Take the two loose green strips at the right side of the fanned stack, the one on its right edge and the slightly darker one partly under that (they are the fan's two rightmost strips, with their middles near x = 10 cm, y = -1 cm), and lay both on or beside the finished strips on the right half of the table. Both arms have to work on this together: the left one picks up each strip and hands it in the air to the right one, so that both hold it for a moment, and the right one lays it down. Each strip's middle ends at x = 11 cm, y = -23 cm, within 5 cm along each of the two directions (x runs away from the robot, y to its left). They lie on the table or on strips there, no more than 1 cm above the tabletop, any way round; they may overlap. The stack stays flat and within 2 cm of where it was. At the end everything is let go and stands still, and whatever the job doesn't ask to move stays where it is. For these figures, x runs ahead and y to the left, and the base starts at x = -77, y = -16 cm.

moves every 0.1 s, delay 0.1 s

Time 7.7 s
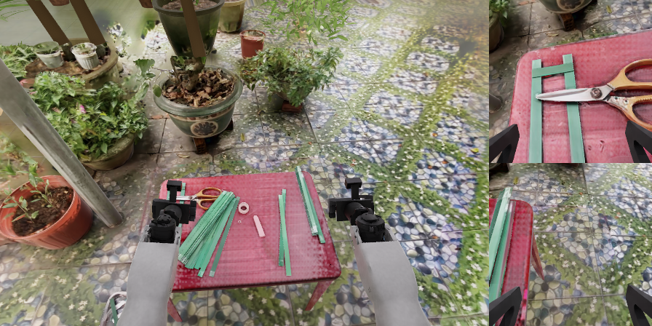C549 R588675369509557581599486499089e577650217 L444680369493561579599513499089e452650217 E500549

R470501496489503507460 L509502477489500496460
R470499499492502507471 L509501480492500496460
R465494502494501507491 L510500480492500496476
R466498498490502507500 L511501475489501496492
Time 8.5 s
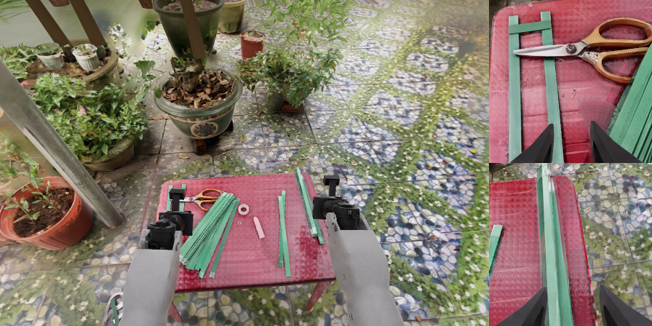C549 R567683363503575566600502494044e567653220 L452686352501576565600503495030e450653209 E500549

R489500499492502501500e572497526 L502495482490502500500e370472518
R480500498489501502500e560495532 L500494473486503501500e365463525
R469499496486501503500e541492537 L504492462482504501500e367453528
R470498497488501503500e524494533 L504495458481504501500e380452526
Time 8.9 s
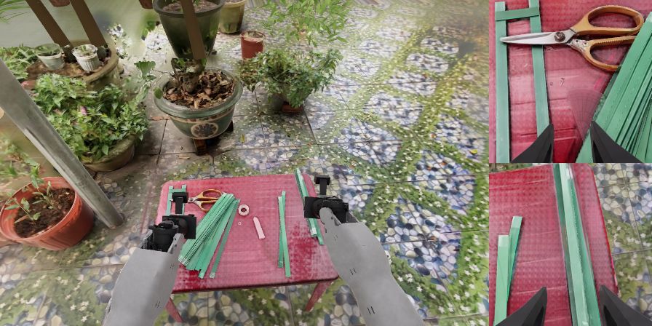C549 R560680365501582558600504493044e586648229 L454683351502579561600500496030e434646211 E500549

R463498498488501503500e509495534 L508499448477506501500e385447529
R464497499488501502500 L506501441474507502500e396438528
R476497502492501502500 L503502444476506502500e411432526
R471495501494500503500 L503503441475508503500e427430524
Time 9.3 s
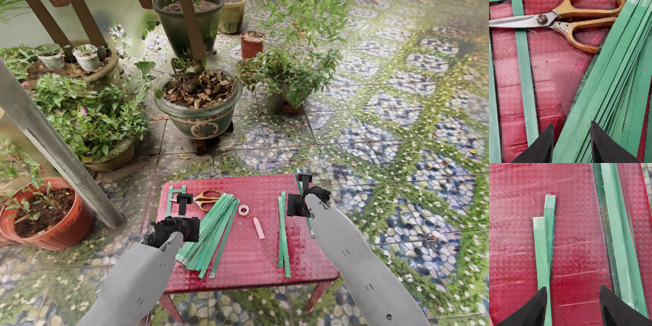C549 R546681363498590544599507491044e588644240 L459681344506585552600497492030e415638216 E500549

R479495498494500501500 L497504453480506504500e441432522
R476495497493500502500 L497506456481506504500e458439519
R483493498493501501500 L493503474488504504500e472447517
R488491500495501500500 L490495494496501503500
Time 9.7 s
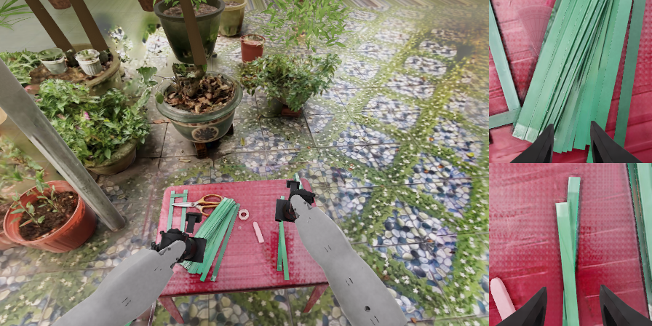C548 R538694363497594535599508489044e578647243 L462695329509595530598496483030e398630224 E500549

R478492499494501501500 L495493495495502503500
R482493499493501500500 L504494493495503501500e495464516
R474494498493500501500 L510497486493505501500e495462519
R483491499493500500500 L504494492495503500500
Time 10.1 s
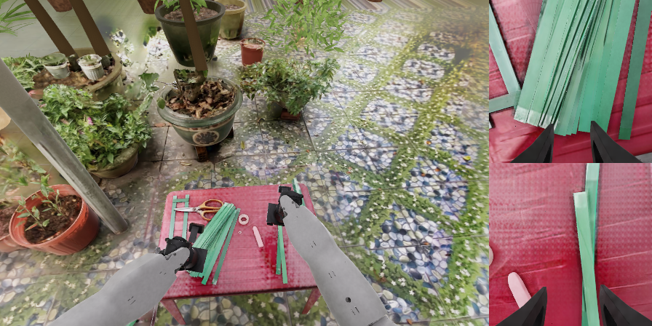C549 R528706357496596527599508487044e568649241 L460708319508597522598497480030e393630223 E500549

R490490501495500500500 L492490503498500502500
R486492500496501500500 L497496498496502503500e498473518
R488494500495501499500e482473510 L503499494496503502500e496470521
R484495498492501499500 L503500493495503502500
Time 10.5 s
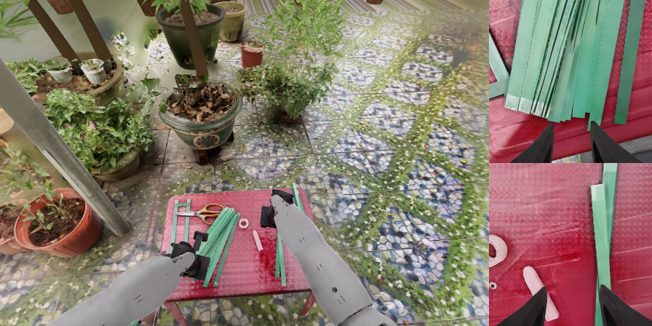C549 R527711356497598520599506486044e566645244 L464715314506599515597498477030e396627225 E500549

R479492498492501500500 L500498496495503502500
R484490501495500500500 L500497500497502502500e502476518
R488490502496500499500 L505498498497502501500e501476522
R491494501495500499500 L504499499496503501500
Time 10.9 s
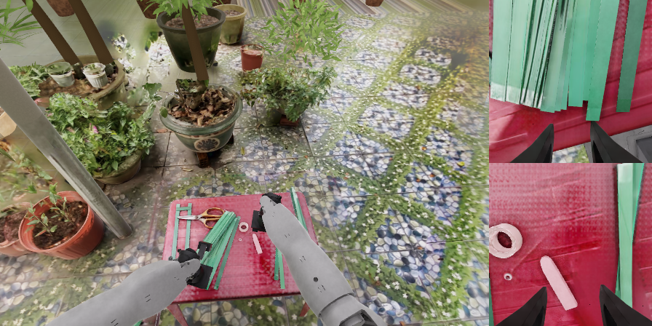C548 R519718358498599511599504485044e556642253 L463725313504600508596498473030e396626235 E500549

R492496499495501499500 L499500502497502503500
R492494500496501499500 L501499503498502502500
R493495501497501500500 L505501499498502501500e501483522
R491495500497500500500 L505502496497502501500e499481525
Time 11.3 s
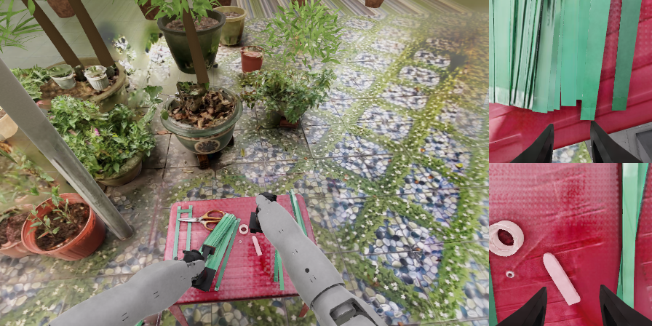C549 R520728354500600504599501484044e554644254 L466736309502600503595499470030e400631237 E500549

R490497500497500499500 L501501501498502501500e500483523
R493496501497500499500 L497498509500501502500
R495495502 L498495511
R498496502 L500497504e499496506
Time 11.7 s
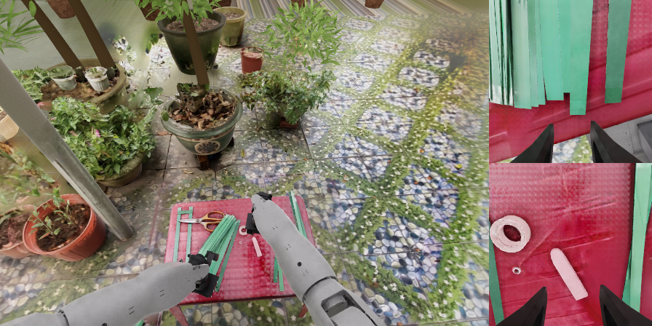C550 R516726349501600500599499484044e550639252 L465737301500600499595499468030e400625237 E500549

R500498501 L503498501e499498505
L502497502
hold
hold
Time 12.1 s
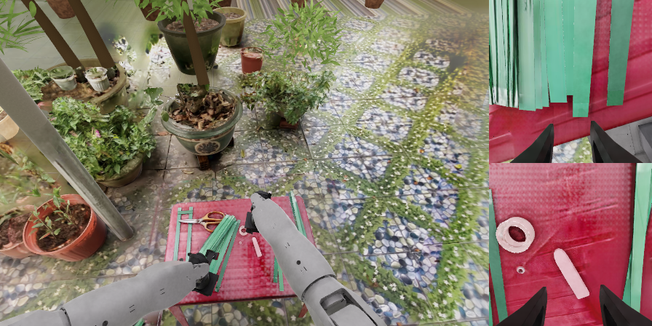C550 R515726349501600500599499484044e549638252 L466737302500600499595500468030e400625239 E500549

L502502500
L504503500
L505503500e502494513
L505504500e501492516
L502502505500501500500
L501501508
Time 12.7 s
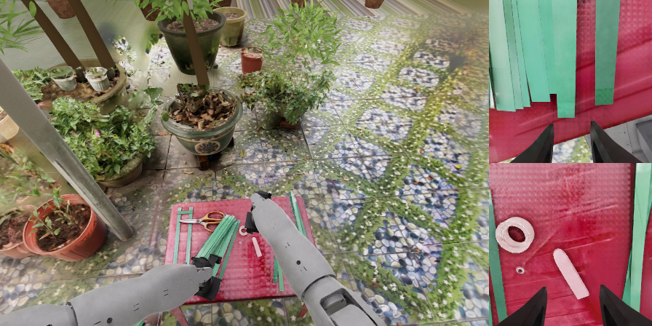C550 R515726349501600500599499484044e549638252 L468740299500600498594499467030e401624242 E500549

L501503505
L502506500e503495512
L501506500e502493514
L500502504
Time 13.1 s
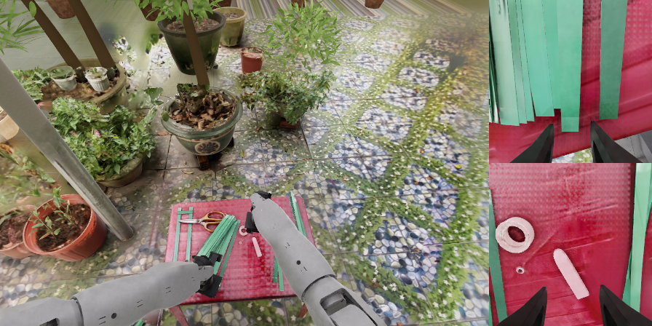C550 R515726349501600500599499484044e549638252 L468742300500600499594500467030e402623244 E500549

L500500507
L500501504
L500504500e502495509
L501504499e502494511
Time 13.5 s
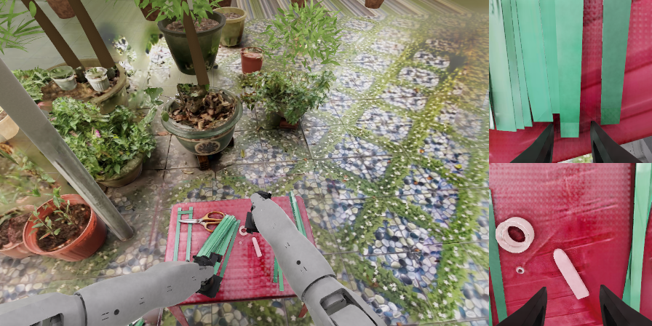C550 R515726349501600500599499484044e549638252 L468743301500600499594500467030e402622247 E500549

L500502503
L500504502
L500500500
L500500500500500500500
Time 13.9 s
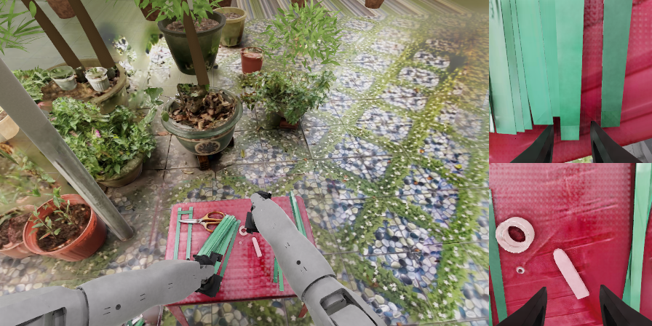C550 R515726349501600500599499484044e549638252 L468743302500600498594500467030e402621249 E500549

L500499501
hold
L499500499500500500495
L500500499500500500495
L500500499500500500493
L500500499500500500493
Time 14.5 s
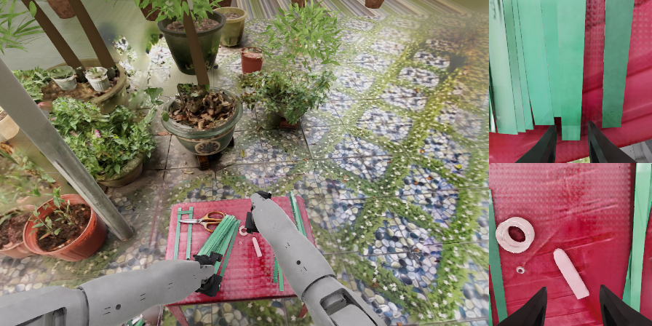C550 R515726349501600500599499484044e549638252 L468743302500600499594500467025e403621249 E500549

L500500499500500500493
L500500499500500500493
L500500499500500500493
L500500498500500500494
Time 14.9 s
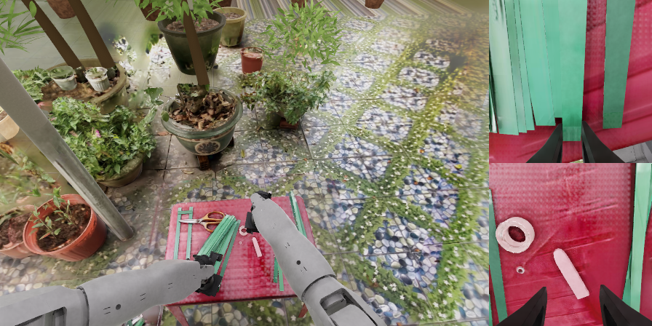C550 R515726349501600500599499484044e549638252 L468743302499600499594500467015e403621249 E500549

L501500498499500499494
L501500498499500499495
L500500499500500500495
L501500499500500500506
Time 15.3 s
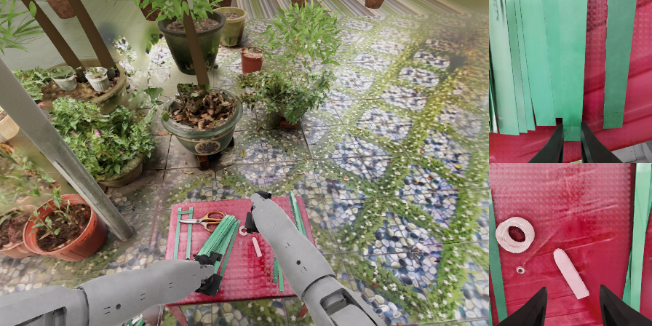C550 R515726349501600500599499484044e549638252 L468743302499600499594500467014e403621249 E500549

hold
hold
hold
L500483499500500500490
L500466498
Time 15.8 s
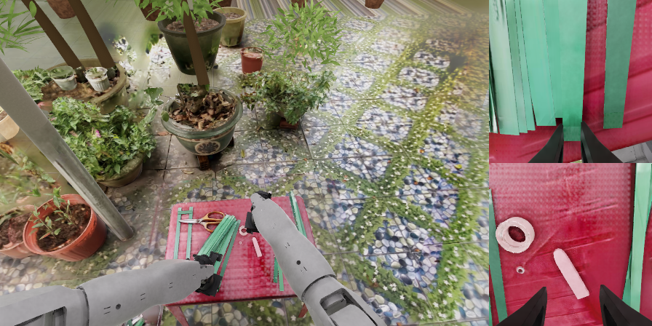C550 R515726349501600500599499484044e549638252 L468743302499600499594500467014e402621249 E500549

L514467499500497499490
L520477508501494501490
L521486508501494501490
L535493502500496499490e517503515
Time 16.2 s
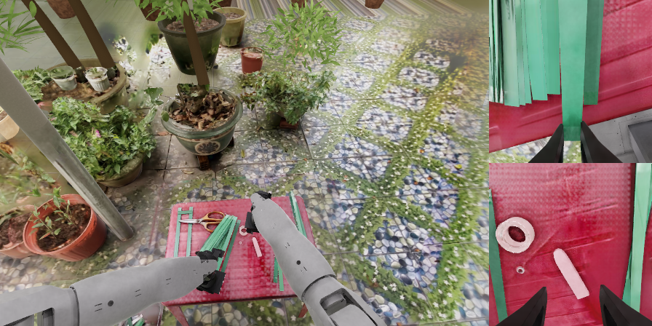C550 R515726349501600500599499484044e549638252 L473733302499600499596501472014e401620249 E500549

L539497500499497499490e522505518
L539497506500498500490
L527496510
L526497508501497501490
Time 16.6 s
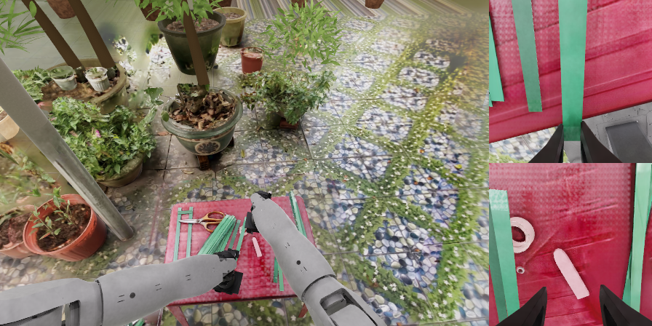C550 R515726349501600500599499484044e549638252 L488733301501600498597498476014e408623254 E500549

L526498505500497501490
L525499505500497501490e520503513
L525499502e517500513
L520497505501499500490
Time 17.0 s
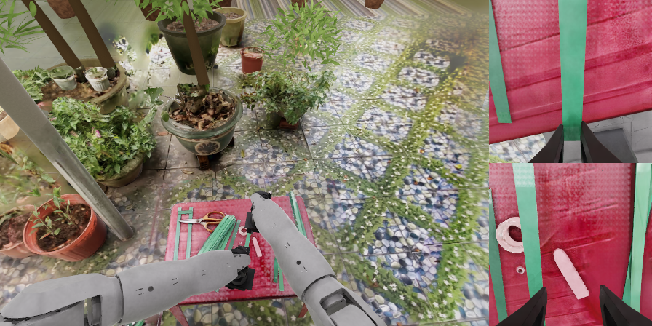C550 R515726349501600500599499484044e549638252 L498733302501600497598499481014e416625257 E500549

L513497507
L509497506501498501490
L506498505
L506498503
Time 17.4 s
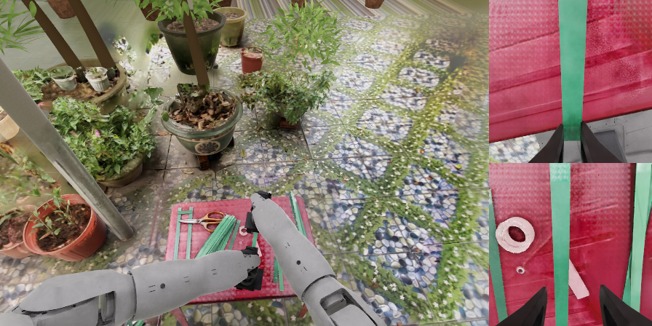C550 R515726349501600500599499484044e549638252 L504733303501600499598499482014e420626259 E500549

L507498502e506497508
L506498502500499501490e506496508
L506496506
L504497505
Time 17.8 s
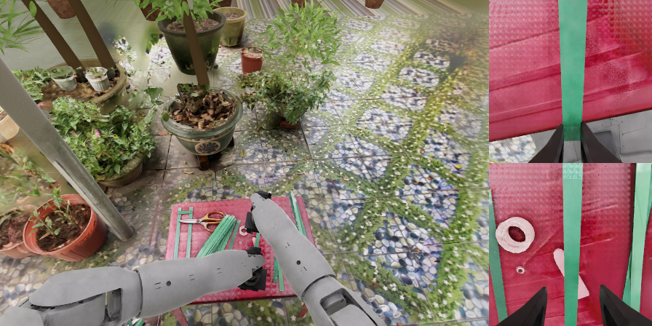C550 R515726349501600500599499484044e549638252 L507733303501600498598499483014e423626261 E500549

L501497504
L498498503
L496498503
L496498503
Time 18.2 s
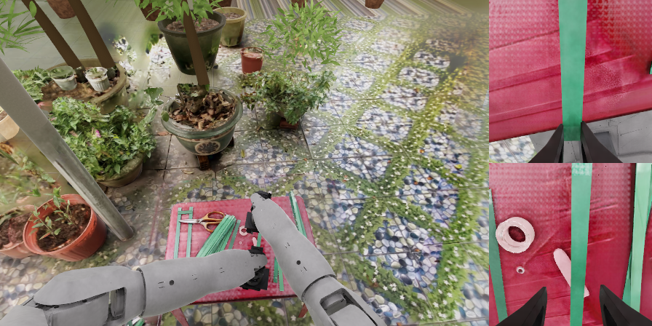C550 R515726349501600500599499484044e549638252 L508733303501600498598499483014e424626261 E500549

L497498503
L498498502
L499498501
hold
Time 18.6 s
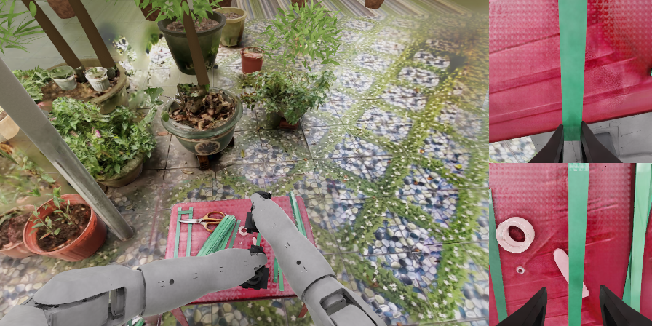C550 R515726349501600500599499484044e549638252 L508733304500600499599500483014e424626261 E500549

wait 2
R501505500500500500489
R501510499500500500489
R502510500500500500494
R501505501e512498507
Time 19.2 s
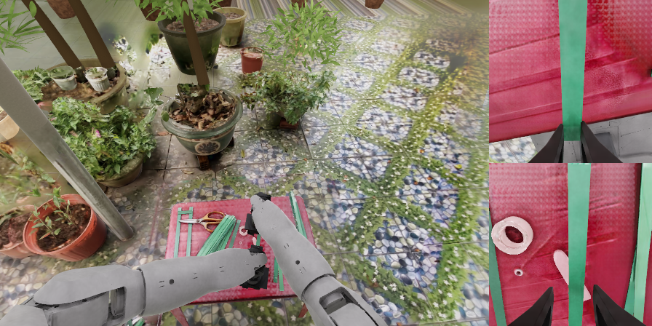C550 R515729348500600500599500484033e550638253 L508733304500600499599500483014e424626262 E500549

R502503502e514498508
R507504504
R508505504
R503506502
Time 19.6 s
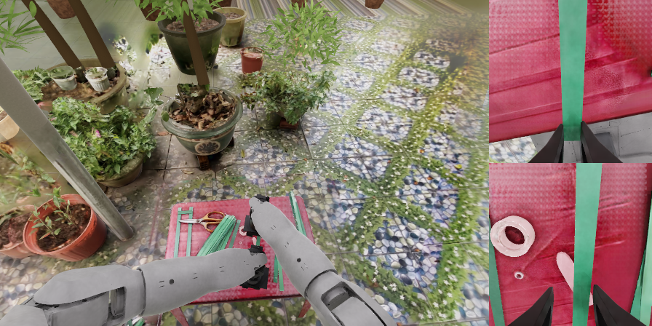C550 R515731348500600500599500484033e553637255 L508733304500600499599500483014e424626262 E500549

R500506501e509496508
R500503501e511497507
R502499504501500500466
R506498505501501500466
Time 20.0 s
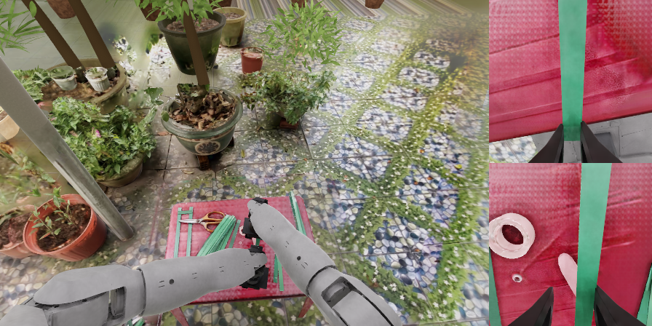C550 R513734348500600499599500485026e554637257 L508733304499600499599501483014e424626262 E500549

R503498502500501500481
R501498501500500500487
R500499501500500500487
R500499501500500500487
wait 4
L500499500499499500514
L500499500499499500513
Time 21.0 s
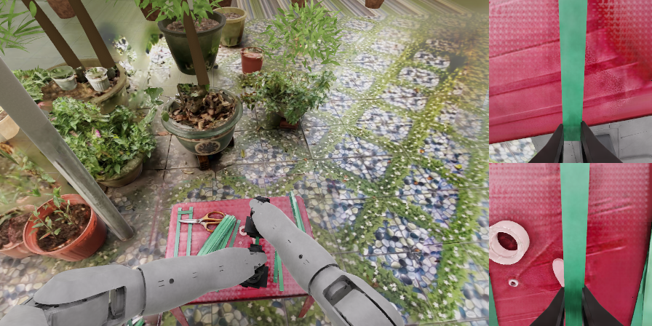C550 R515734349500600500599500484014e555636258 L508733305500600499599500484014e424626262 E500549

L500500499500500500511
hold
L499499502
hold
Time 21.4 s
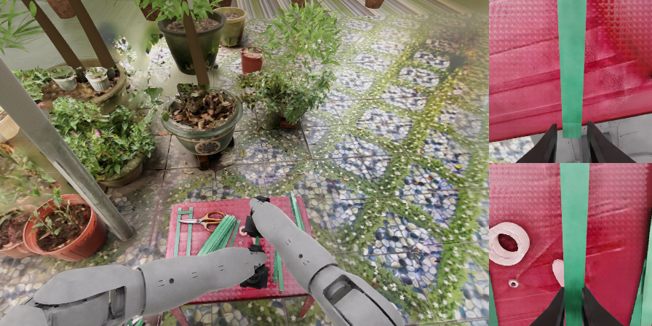C550 R515733349500600500599500484014e555636258 L508733305500600499599500484025e424626262 E500549

hold
L500494500
L500488500
R508499500501499500490 L493486500
R516499500 L484488503
R528500502501498499490e530502501 L470491505500501500500
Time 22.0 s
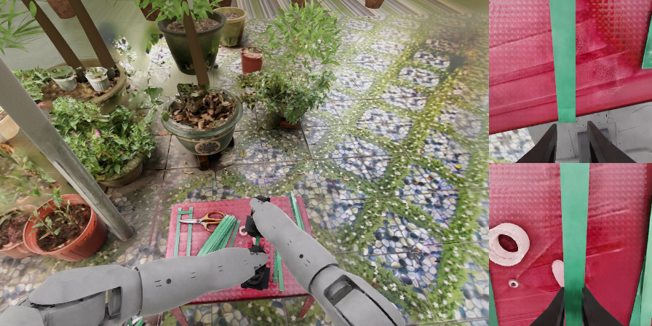C550 R516733350500600501599500485014e557637258 L508730303501600498599499483025e421625261 E500549

R534502500500497499490e536501502 L462494504500502500500
R541503503500497499490 L457496504
R543502506501497499490 L456498505501502501500
R528502502 L469498502
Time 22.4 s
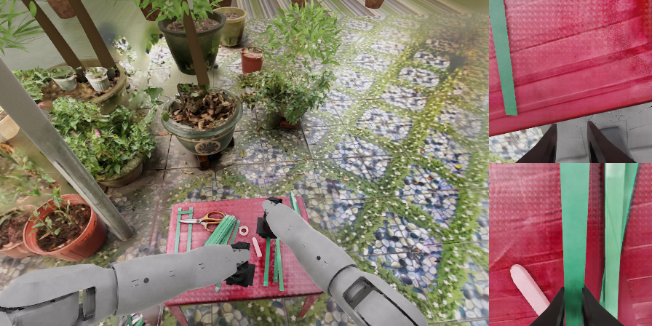C550 R528735349500600501599500489014e568638258 L495727305502600499598498481025e412621260 E500549

R523503501501498499490 L470502501500502501500
R521505501501497499490 L470505501
R516504501e521494507 L473505502500502500500
R513506501e518492510 L479510502
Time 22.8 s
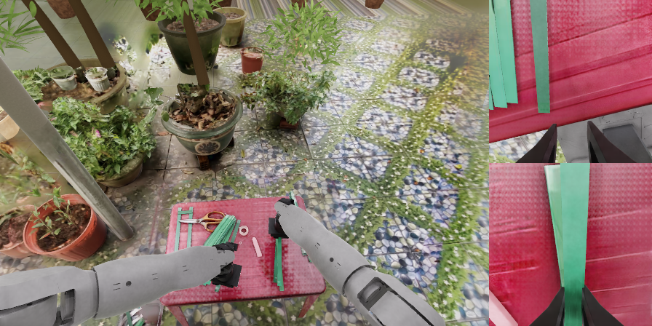C550 R537737349501600501600499493014e575638258 L485729305502600499598498478025e405618258 E500549

R512503507501499500490 L485513503501501501500
R515502508 L490514501e502506493
R509503504 L494512499e503507492
R503503501 L497511494
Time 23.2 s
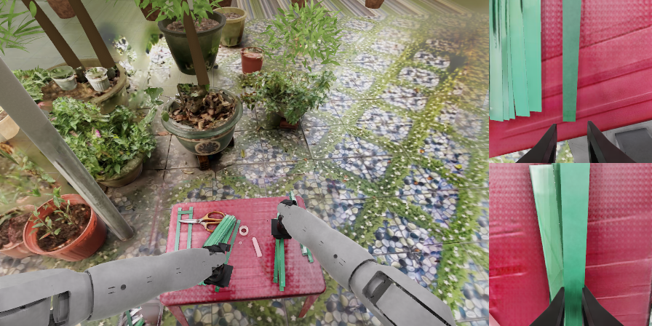C550 R540739350500600502600500494014e579636261 L478733306501600500597499477025e404617256 E500549

R501502500e506494506 L500508497499501500500
R500501501e508494507 L501507499
R502499503 L501507500
R504497507 L501508499
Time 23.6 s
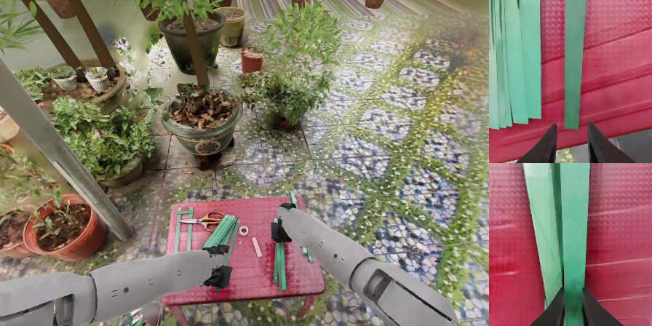C550 R540742348501600501600499495014e580635262 L477736306501600500597499477025e405619255 E500549

R501499503 L501508498500501500500
L501506498
Re506495505 L501503498e502504495
Re506495505 Le501503495
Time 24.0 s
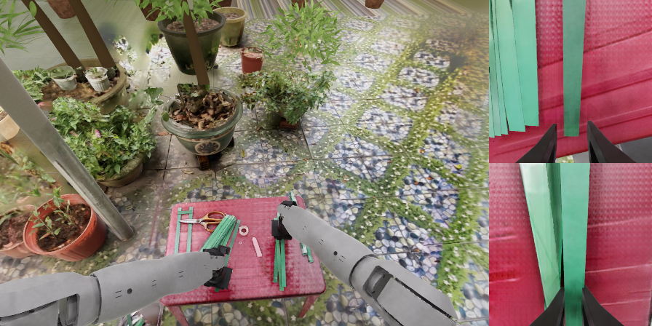C550 R540741350501600502600500494014e580634263 L477739306501600500597499476025e406620255 E500549

R503498503 L500502496
R503498503 L500501498
hold
R498500498
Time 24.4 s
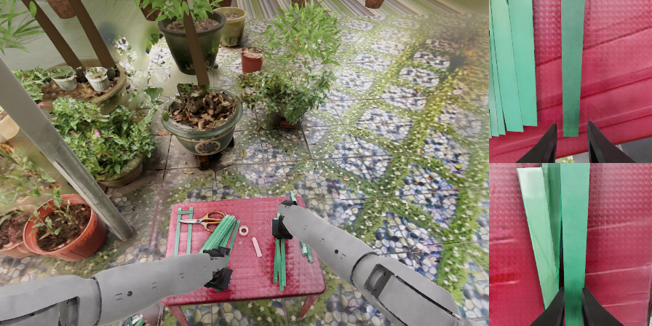C550 R541741351501600502600499494014e581633264 L478739305501600499597499476025e406621254 E500549

hold
hold
hold
hold
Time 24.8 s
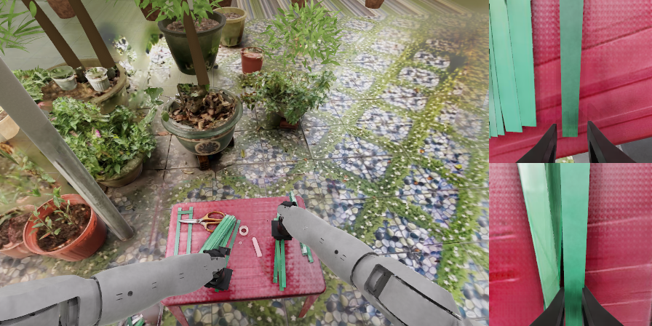C550 R540741350501600502600499494014e581633264 L478740305501600499597499476025e407621254 E500549

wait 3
R502499500500500500514 L497504497
R503499500500500500513 L493509493501501500500
R503498500500500500511 L495509494
R501497499 L497507495
R496485499e514496501 L499504499
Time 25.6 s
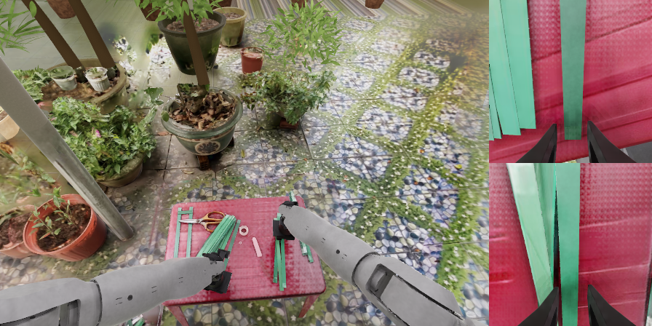C550 R542741350501600502600499494024e582633264 L476742304501600500597499474025e407622253 E500549

R492474499500502500500e519496500 L499502502
R484471502500503500520 L501501502
R476473504501503500520 L501501502e502503496
R471480499500502501511 L501501502e502503496
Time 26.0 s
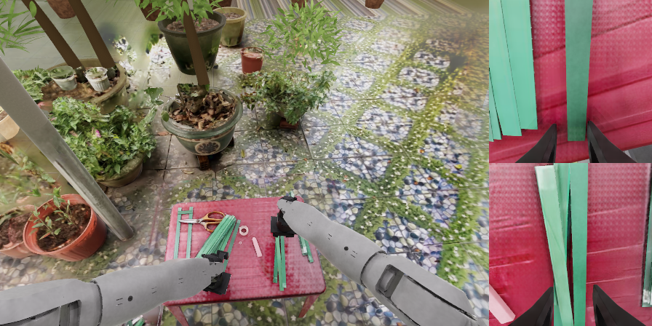C550 R539732351502600502600498490038e586632264 L476743303500600499597499474026e407622253 E500549

R464487497499502502500e491495508 L500503498
R463493495e488494511
R471493499500501500500 L501501502
R479491504 L501501502
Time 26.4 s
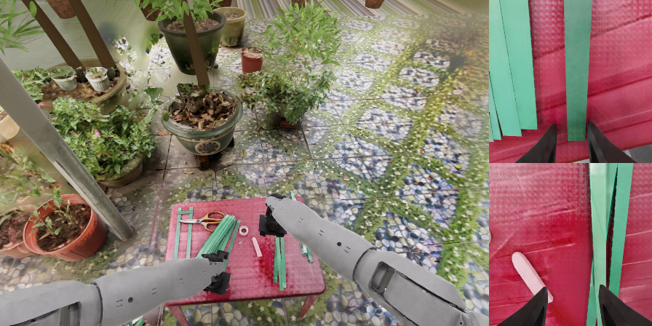C550 R526728348501600500599499488043e583631266 L476743303500600499596499474026e407623252 E500549

R485494503 L501501502
R488498500500501500500e498492511
R491500499e500490512 L501501502
R493496504500501499500 L500501502
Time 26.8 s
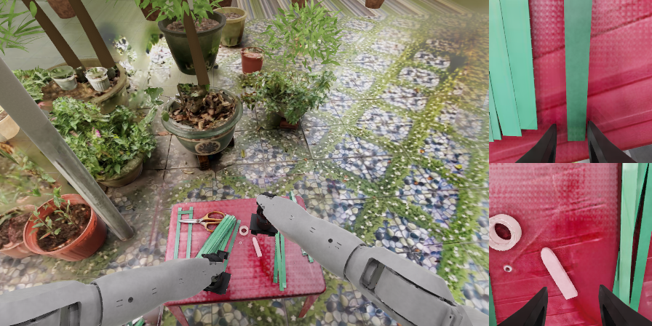C550 R519727348500600500599500487043e580630269 L476743303500600499596499474026e407623252 E500549

R493494506
R491497503 L500501502
R491499499500501501500e499493508 L501501502
R488498499e499492510
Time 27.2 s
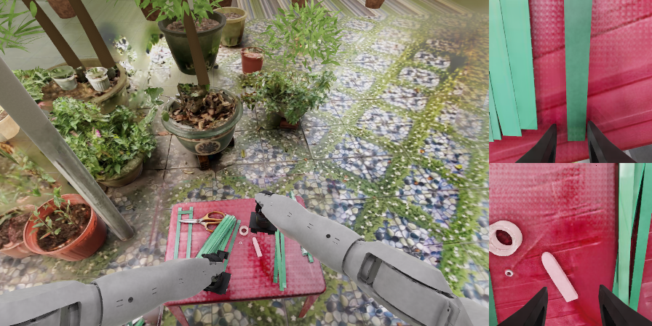C550 R519727349501600500599499484043e579628271 L476743303500600499596499474026e407623252 E500549

R493497503
R496495506 L501501502
R498497503
hold
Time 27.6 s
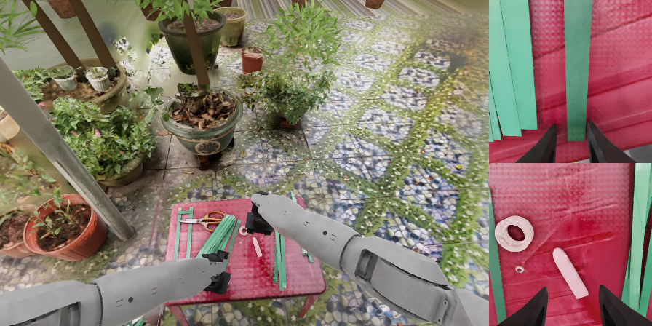C550 R516726349501600500599499485043e578627273 L476743303500600499596499474026e407623252 E500549

hold
hold
L500501502
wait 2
L501501502501500499495
L500501502501500499495
L501501501500499499493
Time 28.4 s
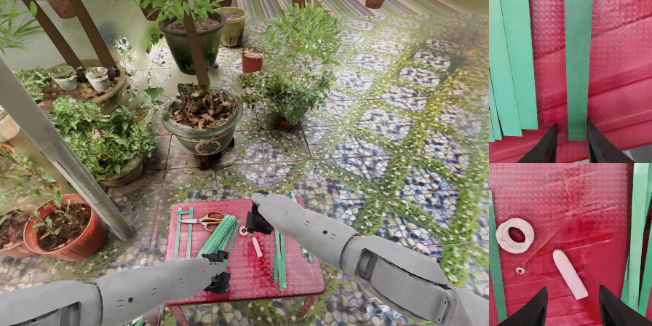C550 R516726350501600501599499484043e578627273 L476743303500600499596500473023e407623252 E500549

L502501501500499499493
L502501501501499499493
L503501501501499498493
L504501500500499498494
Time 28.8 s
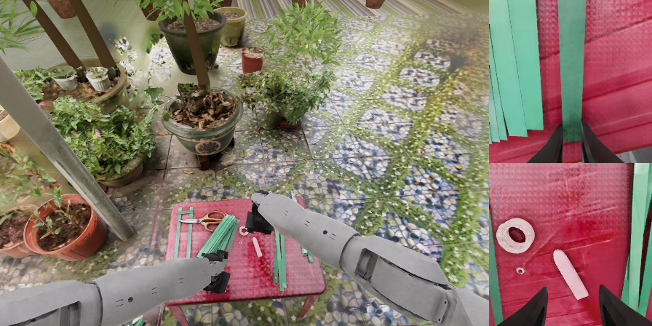C550 R516726350501600501599499484043e578627273 L475743304499600499596500473015e407623252 E500549

L504501500500499498495
L504501500500499498495
L504501500501499498495
L504501500501499498506
L504501500
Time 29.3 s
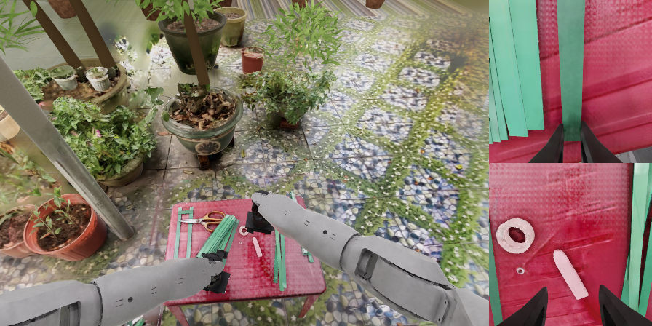C550 R516726350501600501599499484043e578627273 L475743304499600499596500473014e407622252 E500549

L504501500
L504501500
L504501500
L504501500
L504501500
L504501500
L502486500500499498490
L499472499
L511467500500497499490
